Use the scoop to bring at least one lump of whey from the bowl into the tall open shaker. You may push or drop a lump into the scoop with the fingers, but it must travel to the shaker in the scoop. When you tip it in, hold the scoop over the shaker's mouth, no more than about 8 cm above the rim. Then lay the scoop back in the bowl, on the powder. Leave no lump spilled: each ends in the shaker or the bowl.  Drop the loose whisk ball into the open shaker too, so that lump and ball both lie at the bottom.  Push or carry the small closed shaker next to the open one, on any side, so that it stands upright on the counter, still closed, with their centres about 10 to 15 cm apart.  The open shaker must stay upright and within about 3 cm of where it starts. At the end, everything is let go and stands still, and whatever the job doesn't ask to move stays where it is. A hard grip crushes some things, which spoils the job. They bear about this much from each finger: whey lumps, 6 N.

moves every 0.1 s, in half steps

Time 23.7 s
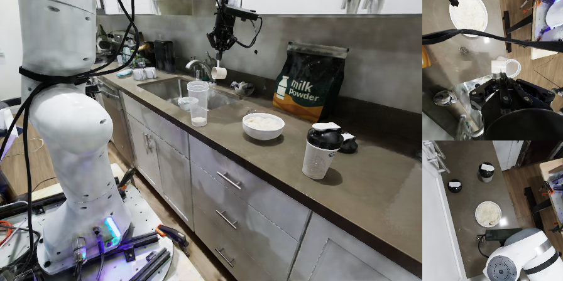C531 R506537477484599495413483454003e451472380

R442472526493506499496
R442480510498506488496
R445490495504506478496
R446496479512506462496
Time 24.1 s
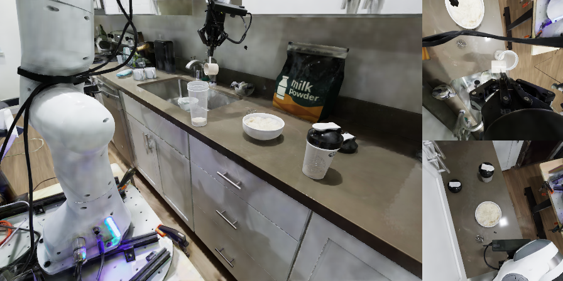C531 R498535483488599498412488454003e447471379

R443500460515506451496
R443502444518506448496
R445506434518504445496
R450510431520504444496
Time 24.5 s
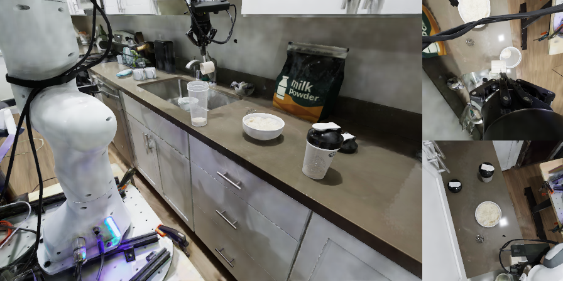C531 R491534482510599508412513455003e436465367

R455516431520506444496
R456518435521506446496
R461520439522504448496
R472514447518504461496
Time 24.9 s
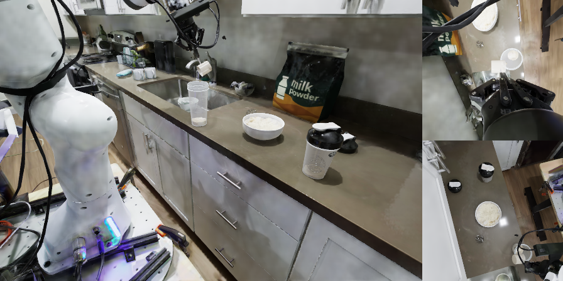C531 R485536478534592518418539458003e425462354

R477514451517504464496
R484510457516504467496
R487508462516504467496
R491506466511504474496
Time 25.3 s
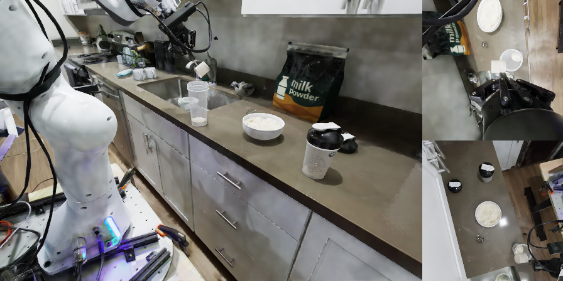C531 R481538476547585525424553462003e419462347

R494504467510504477496
R498502470511504474496
R497504472513504473496
R494506472514504470496
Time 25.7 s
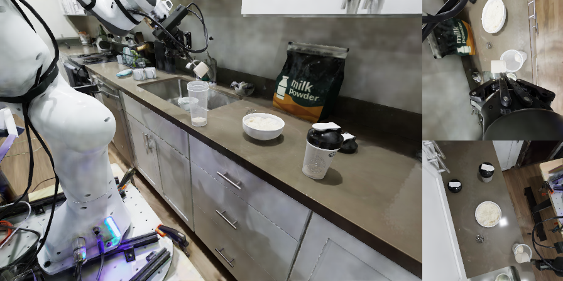C531 R480539475556578528430562464003e415462344

R497504472511504478496
R499500473508504485496
R506494477506504490496
R509492482504502491496
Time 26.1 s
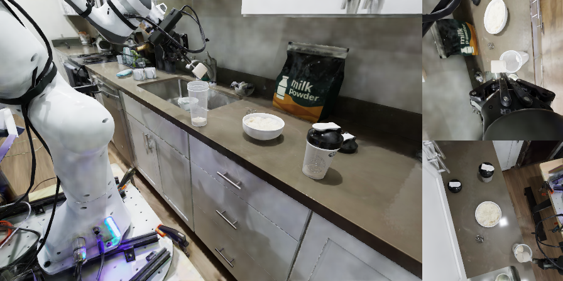C531 R478540473560574530434567466003e412463342

R509492484503502494496
R508494485503502494496
R508496485503502494496
R508496485503502494496
R508496485503502494496
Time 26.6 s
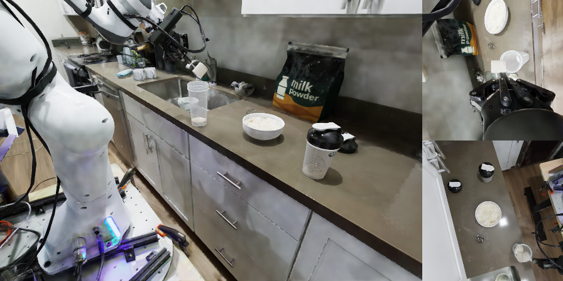C531 R478540473560574531434567467003e412463342

R508494485503504494496
R508494485503504494496
R508494485503504494496
R508494485503502494496
R508494485502502495496
R508494485502502495496
R533486473497502504496
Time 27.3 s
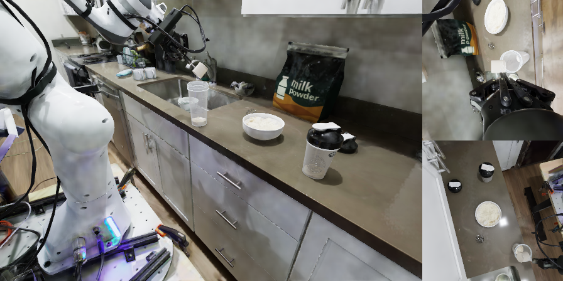C531 R479540473560574531434567467003e412463342

R559476462493502513496
R582468454489502522496
R566470463489500517496
R564480464486500521496
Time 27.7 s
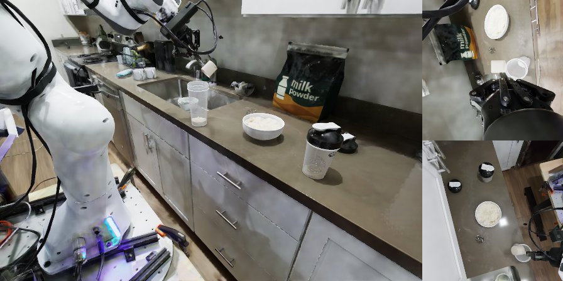C531 R490536468554579528428561467003e415463341

R562496463482498525496
R570504461480498531496
R559506471484498525496
R561514474482498525496
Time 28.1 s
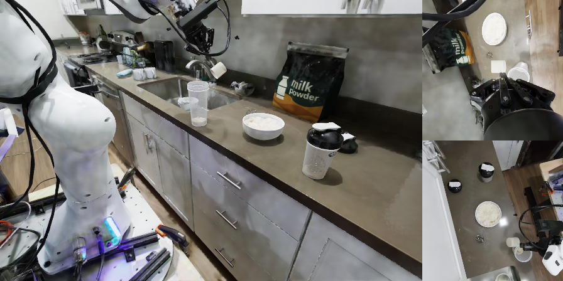C531 R500536463544587523421550464003e419462342

R563522474481498528496
R570524470478496532496
R558518476482496525496
R560524477482496525496
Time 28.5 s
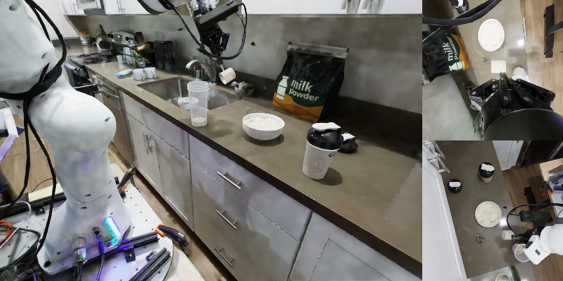C531 R510539458533593517416537461003e425462347

R560528477483496527496
R568534471481498533496
R558526476484498526496
R562530476483498527496
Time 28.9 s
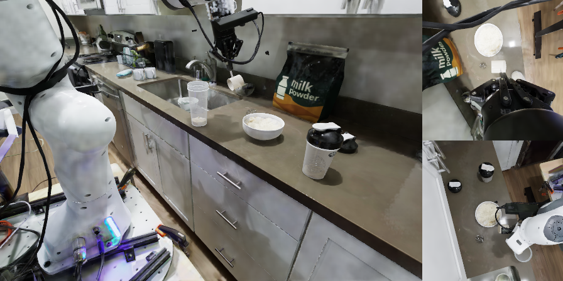C531 R519543454521597512412524459003e433462353

R564534475481496528496
R572538469481496533496
R562530476484498526496
R567534476486498521496
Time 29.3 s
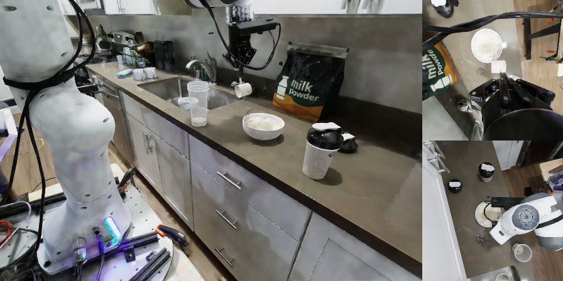C531 R529549450508600506410510457003e441464361

R565540477489498517496
R568544471488498515496
R554534474491498514496
R556538473491498509496
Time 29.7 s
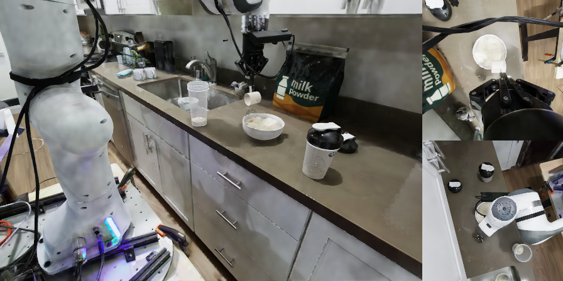C531 R538556447503600502410503457003e448467368

R557542475495496507496
R561550470496496505496
R549540477496498505496
R547552482
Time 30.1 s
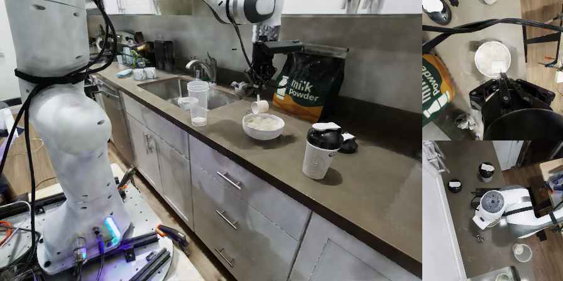C531 R545562443500600501410500457003e452469371

R541560487
R540566490
R529568491
R519562492
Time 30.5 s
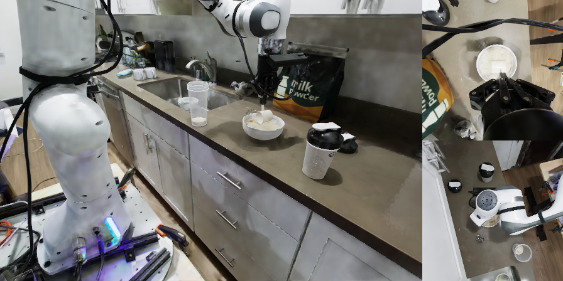C531 R551573442500600500410500457003e457472374

R509550495
R500540496
R496532493
R494526492
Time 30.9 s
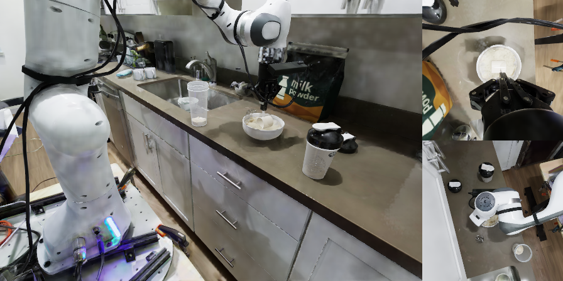C531 R552578442500600500410499457003e459474376

R491528491
R490534489
R488538490
R487544489
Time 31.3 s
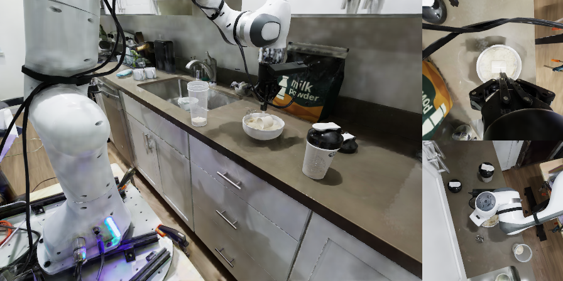C531 R552578442500600500410500457003e459474376

R487544489
R487542489
R487542489
R487542489
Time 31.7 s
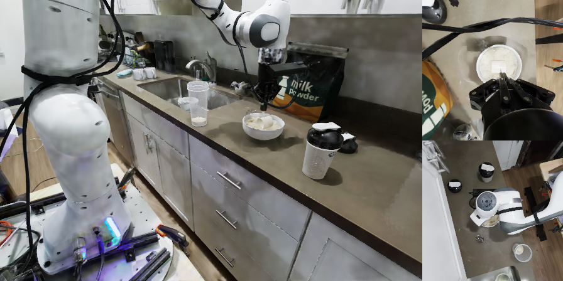C531 R552578442501600501410501457003e459473376

R487542489
R487542489
R487542489
R487542489
R487542489
R487542489
R487542489
R487542489
R487542489
R487542489
R500500500500500500496
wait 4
R494502497
R489500492498498501496
R484500491
R483500489
R483500489
R483500489
R483500489
R483500489
R483500489
R485502490
R494496492
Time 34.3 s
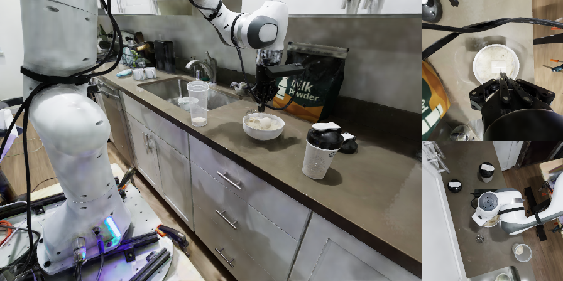C531 R549580441499600500410499457003e458473375

R503492496
R505490497
R506490499
R508492498
R509492500
R509492500
R509492500
R509492500
R509492500
R508500498
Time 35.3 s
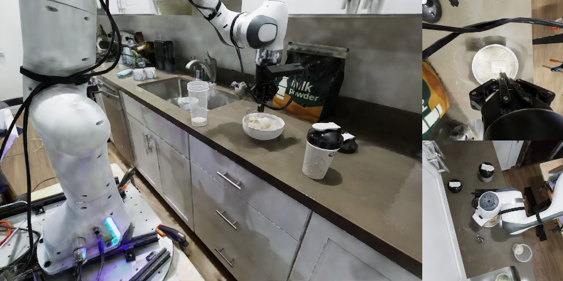C531 R549579441499600500410499457003e457472375

R506510499
R506516499
R504518500
R504522500
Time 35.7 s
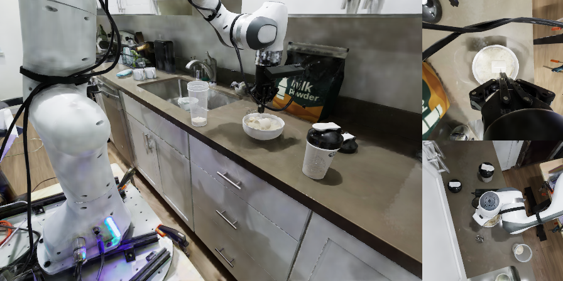C531 R549580440500600500410500456003e457472375

R505524502
R505528502
R506526503
R506522503
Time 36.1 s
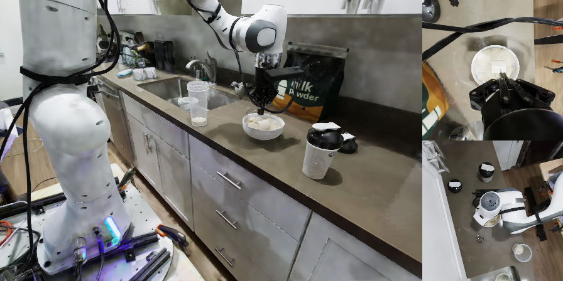C531 R549582440500600500410500456003e458473375

R506518503
R506514503
R507512505
R507512505
R507510505
R507510505
R507510505
R507510505
R507510505
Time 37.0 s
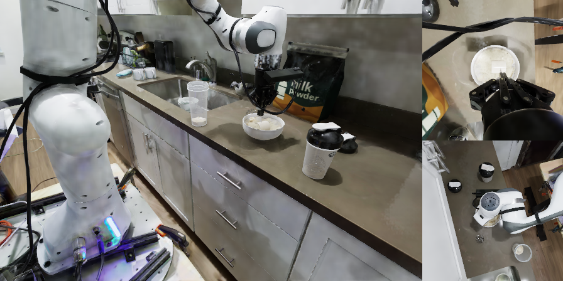C531 R549583440500600500410500456003e458473375

R507510505
R506508503
R505504504
R505500504
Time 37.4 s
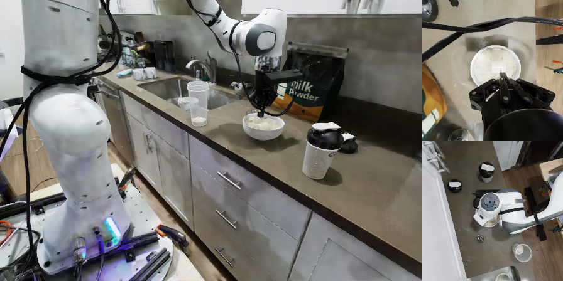C531 R549584440500600500410500456003e458473376

R505498504
R505496504
R505496504
R505496504
R505496504
R505496504
R505498504
hold
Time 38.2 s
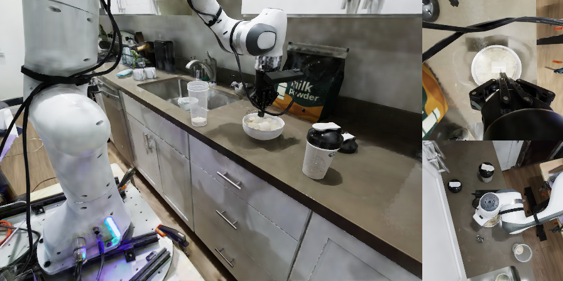C531 R550584440501600500410501456003e459473376

hold
hold
hold
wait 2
R497498499498498501531
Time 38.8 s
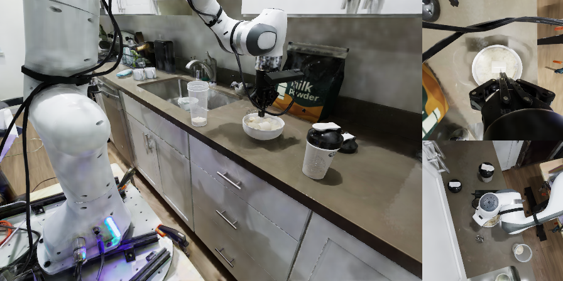C531 R550584441501600500410501456004e459474376

R497498499498498501531
R497498499499498503530
R496500497499500503521
R496500497499500503511
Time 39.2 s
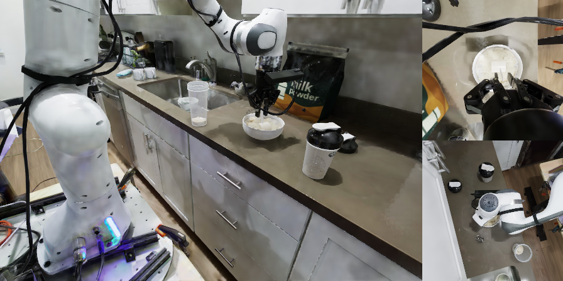C531 R550584441501600500410501456033e459474376

R495500496
R495500496
R495498496
R495498496
R495498496
R495498496
R495498496
R495498496
R497458499500504500540
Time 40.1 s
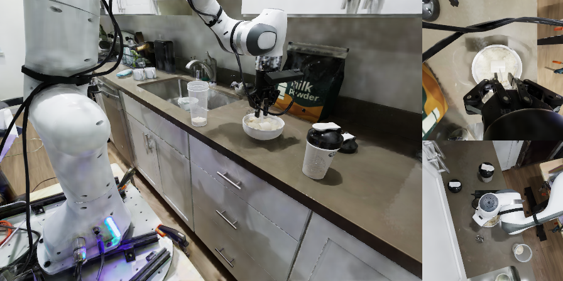C531 R550584441500600500410500456035e459474376

R498418505500508500540
R496422531504524498540
R491440552505540497540
R487478570507552496532
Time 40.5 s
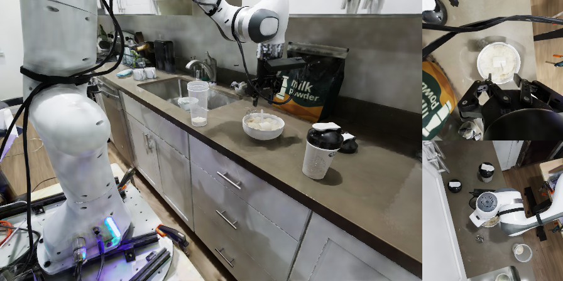C531 R550574445501600502406502465069e458473376

R483508584507558496523
R486524589509560495513
R496534595511560494500
R501538597511562492500
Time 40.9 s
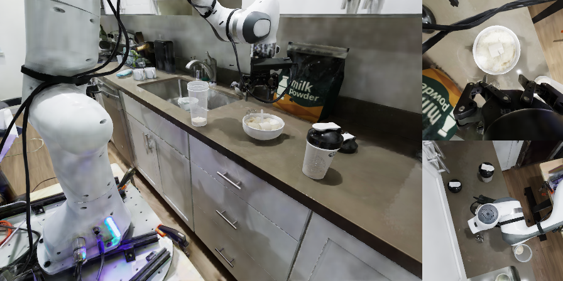C531 R547576456503600504401503490087e458475380

R505538595511562492500
R505538595511562492500
R505534590511558492500
R508526571510546493500
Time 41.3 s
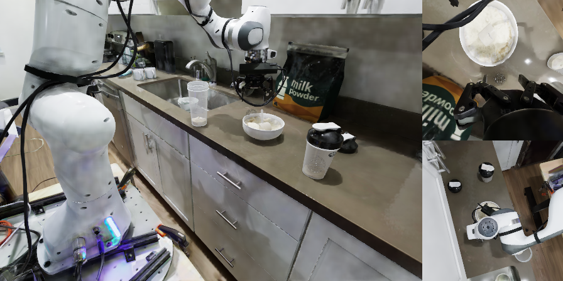C531 R546581468507600507402505517087e459478385

R509522561508534494500
R511518551506524494500
R514516547504520495500
R512516544504516495500
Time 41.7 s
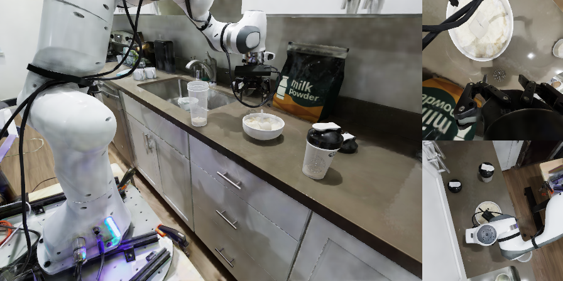C531 R546584475508599507404506527087e460481389

R510514540504514495500
R509514534504512495500
R508512532504512495500
R507510530504512495500
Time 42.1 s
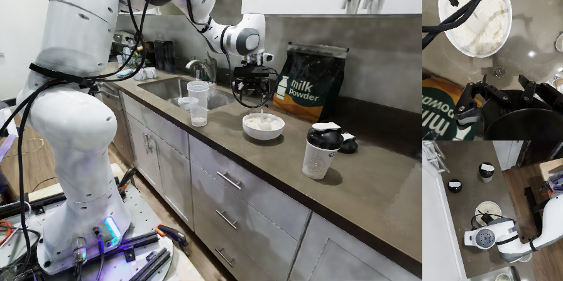C531 R546586478508599507405506529087e461483392

R507510530504512495500
R508508528504510495500
R507506521504510495500
R507504517504508495500
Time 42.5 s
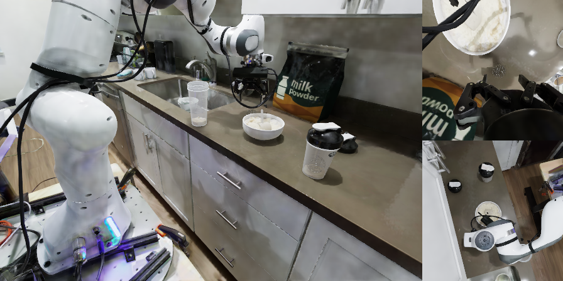C531 R546586480508599507405506531087e461484393

R507502514504508495500
R507502512504508495500
R507502512504508495500
R507502512504508495500
R507502512504508495500
R507502512504508495500
R505504509503506496500
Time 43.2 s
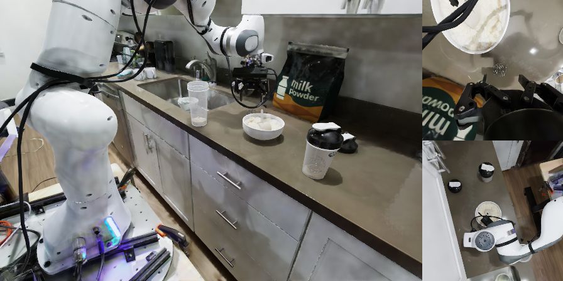C531 R547586481510599509406506533087e461485393

R503504505
hold
hold
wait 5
R504530503
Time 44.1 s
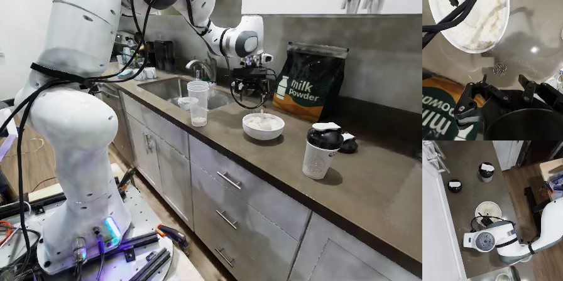C531 R547587482511599509406507534087e461485394

R506552503
R509562504
R509566504
R509558504
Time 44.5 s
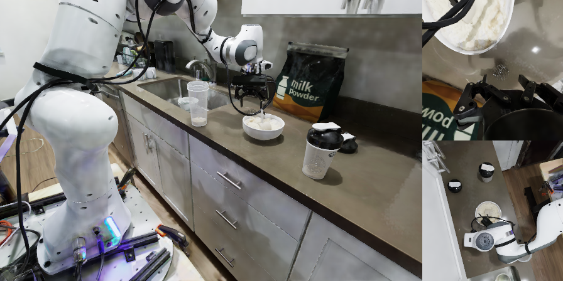C531 R548595482511599508407507535087e462488397

R507546505
R507536505
R507528505
R507522505
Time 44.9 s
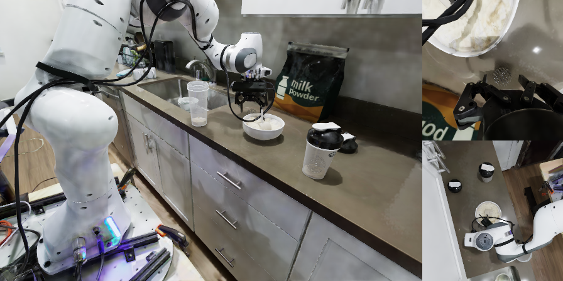C531 R548601483511599508407508535087e464491398

R505520504
R505518504
R505520504
R505518504
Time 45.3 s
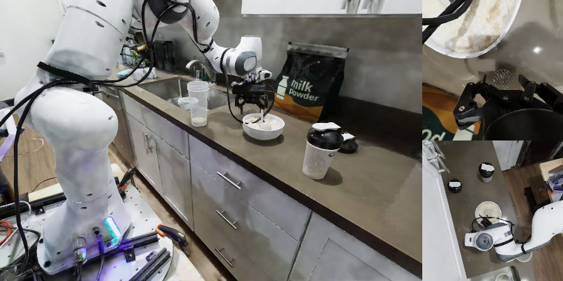C531 R549604483511599508407508535087e464492399

R505512504
R505506504
R505502504
R504500503
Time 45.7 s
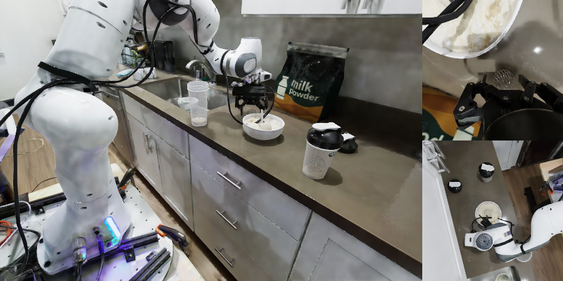C531 R549605483512599508407508535087e465493400

hold
hold
hold
hold
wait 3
